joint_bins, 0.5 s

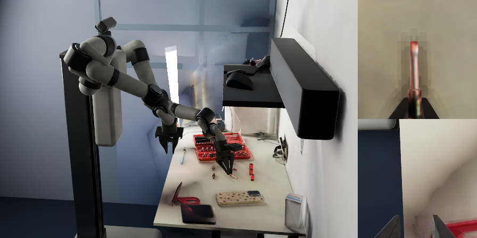R joints -66 92 -81 -125 7 18 -55, 302 -285 154, 0 17 -99, 100 -1 0, 22. L joints -15 -27 -28 -64 -32 58 -30, 536 -175 20, 32 -41 -85, -77 -64 1, 9. Camera 489 -1752 825, -10 93 -34, 99 10 0

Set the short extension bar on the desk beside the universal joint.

128 128 128 128 128 128 128 66 122 128 129 138 138 122 135 0
